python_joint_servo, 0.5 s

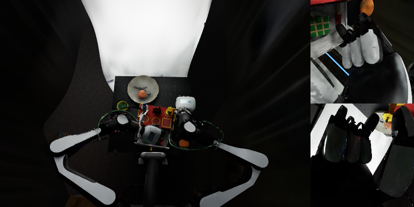R joints 4 -59 34 -61 -74 12, 406 -115 181, 13 47 -87, -97 25 -1, 24, tips 40 96 68, 43 50 76, 23 76 1, 39 72 -12, 53 71 -25. L joints 23 -62 55 105 -50 15, 316 22 70, -12 3 -99, -40 -92 2, 53, tips 32 -112 77, 35 -36 86, 15 -76 10, 30 -76 -4, 44 -76 -15. Camera 64 6 1184, 37 0 -93, 3 -100 1
right.servo_j([0.072, -1.038, 0.601, -1.060, -1.292, 0.217])
right.gripper.move(0.024)
right.move_thumb(0.040, 0.096, 0.068)
right.move_index(0.043, 0.050, 0.076)
right.move_middle(0.023, 0.076, 0.001)
right.move_ring(0.039, 0.072, -0.012)
right.move_little(0.053, 0.071, -0.025)
left.servo_j([0.407, -1.081, 0.963, 1.824, -0.872, 0.254])
left.gripper.move(0.053)
left.move_thumb(0.032, -0.112, 0.077)
left.move_index(0.035, -0.036, 0.086)
left.move_middle(0.015, -0.076, 0.010)
left.move_ring(0.030, -0.076, -0.004)
left.move_little(0.044, -0.076, -0.015)

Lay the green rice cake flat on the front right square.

right.servo_j([0.122, -0.654, 0.449, -1.091, -1.271, 0.244])
right.gripper.move(0.031)
right.move_thumb(0.041, 0.095, 0.068)
left.servo_j([0.492, -1.182, 1.040, 1.811, -0.886, 0.316])
left.gripper.move(0.051)
left.move_thumb(0.032, -0.111, 0.077)
